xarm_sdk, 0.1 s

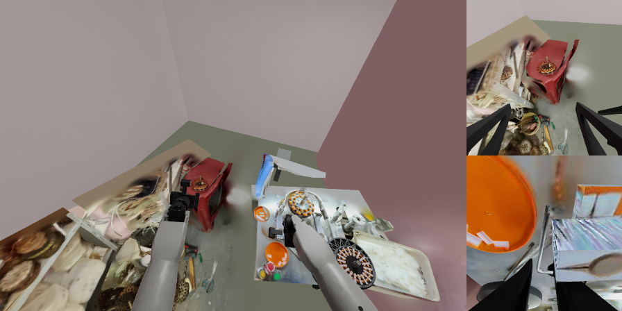R 417 -226 25, -3 -17 -98, 98 -19 0, 29. L 608 297 144, 79 10 -60, 0 -99 -16, 89. Base. Camera 158 59 868, 72 0 -70, 0 -100 0
right.set_servo_cartesian([417.1, -225.9, 25.2, 180.0, 10.1, 79.0])
right.set_gripper_position(271)
left.set_servo_cartesian([608.0, 296.8, 144.3, -165.1, -51.5, -11.9])
left.set_gripper_position(844)
base.move(0.0, 0.0, 0.0)

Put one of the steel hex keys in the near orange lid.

right.set_servo_cartesian([420.0, -227.1, 24.8, 179.9, 10.2, 78.8])
right.set_gripper_position(284)
